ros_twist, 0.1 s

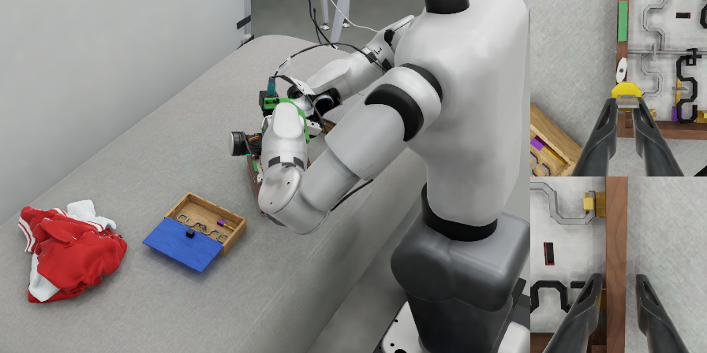R 299 -68 26, 39 23 -89, 67 -74 11, 20. L 268 52 95, 41 -32 -85, -72 -69 -9, 10. Camera -232 934 895, 38 -67 -64, -87 -50 1

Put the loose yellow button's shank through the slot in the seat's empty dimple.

right_twist: {linear: {x: 0.000, y: 0.003, z: 0.004}, angular: {x: 0.00, y: 0.00, z: 0.00}}
right_gripper: {position: 0.019}
left_twist: {linear: {x: 0.000, y: 0.000, z: 0.000}, angular: {x: 0.00, y: 0.00, z: 0.00}}
left_gripper: {position: 0.000}
